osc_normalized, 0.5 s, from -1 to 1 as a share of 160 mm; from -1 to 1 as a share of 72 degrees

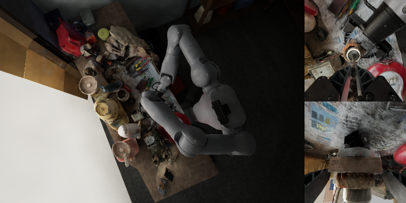R 315 -197 80, 67 47 -57, -58 82 0, 81. L 324 -185 208, 0 0 -100, -96 28 1, 8. Camera 361 -79 1352, -5 -11 -99, -92 39 0

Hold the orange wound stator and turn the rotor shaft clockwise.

[0.000, 0.000, 0.000, 0.000, 0.000, 0.000, -1.00, 0.007, 0.000, -0.036, 0.000, 0.000, 0.000, 1.00]
